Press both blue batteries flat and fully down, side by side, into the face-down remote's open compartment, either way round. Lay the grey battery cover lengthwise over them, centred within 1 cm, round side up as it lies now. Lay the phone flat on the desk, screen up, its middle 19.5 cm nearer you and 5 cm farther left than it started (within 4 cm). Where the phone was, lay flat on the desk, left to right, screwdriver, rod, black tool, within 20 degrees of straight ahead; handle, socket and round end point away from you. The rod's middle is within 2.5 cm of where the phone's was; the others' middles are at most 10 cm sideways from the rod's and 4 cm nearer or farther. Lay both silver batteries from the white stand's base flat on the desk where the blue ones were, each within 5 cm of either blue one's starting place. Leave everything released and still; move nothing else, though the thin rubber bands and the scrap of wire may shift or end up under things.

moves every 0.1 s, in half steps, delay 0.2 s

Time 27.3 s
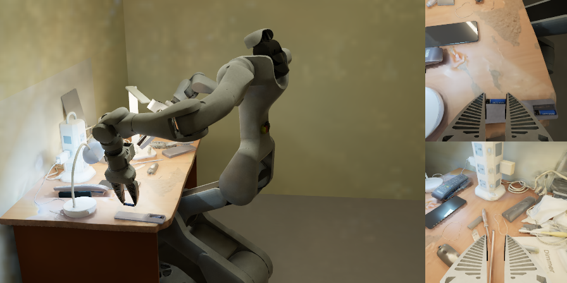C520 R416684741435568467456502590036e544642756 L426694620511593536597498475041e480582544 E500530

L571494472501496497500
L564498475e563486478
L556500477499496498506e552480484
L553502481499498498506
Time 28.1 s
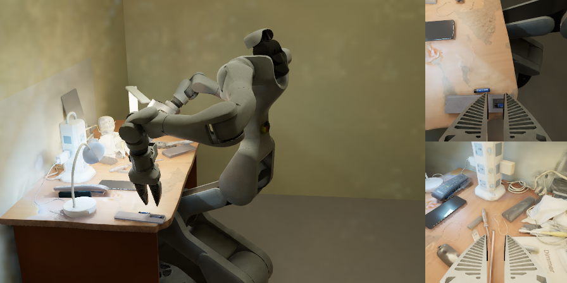C520 R416684741435568467456502590036e544642756 L446691611510593536598497479031e503582535 E500530

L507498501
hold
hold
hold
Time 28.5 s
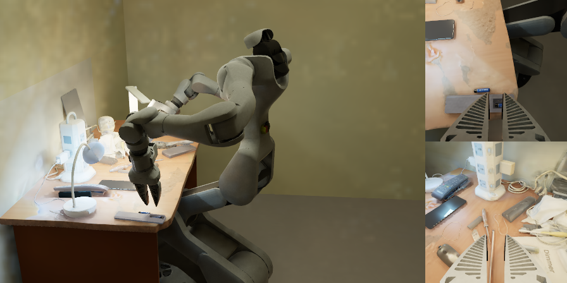C520 R416684741435568467456502590036e544642756 L446691612510593536598497479027e502582535 E500530

L486500507500498500529
L475502513502494499529
L473502517502494499517
L483500511
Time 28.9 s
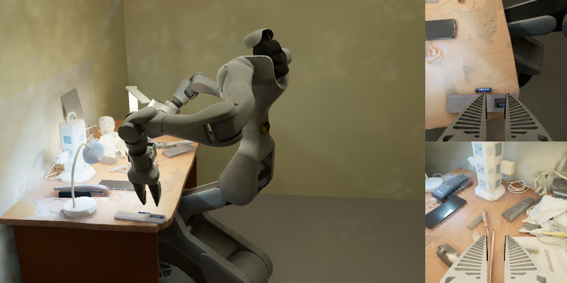C520 R416684741435568467456502590036e544642756 L445691612510593536598497480045e501582535 E500530

L488502511502498499506
L488504511502496499506
L488504511
L489504510
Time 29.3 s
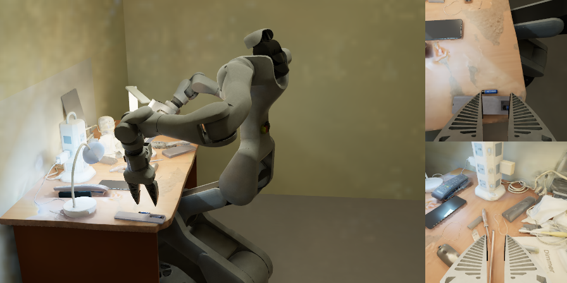C520 R416684741435568467456502590036e544642756 L441692614509593536598497483057e497582536 E500530

L489504510502496499500
L488502511
L489502508
L494502506
